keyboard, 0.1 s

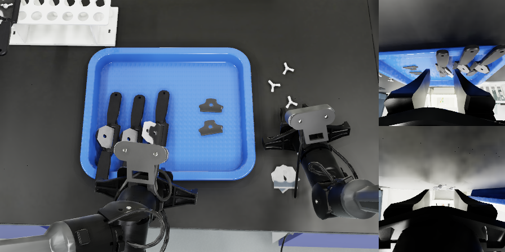R 211 823 338, -12 47 88, -99 5 -16, 38. L -69 769 201, 8 78 62, -99 1 12, 38. Camera 846, 0 94 35, 100 0 0

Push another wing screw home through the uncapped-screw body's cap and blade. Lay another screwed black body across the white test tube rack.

R> x1
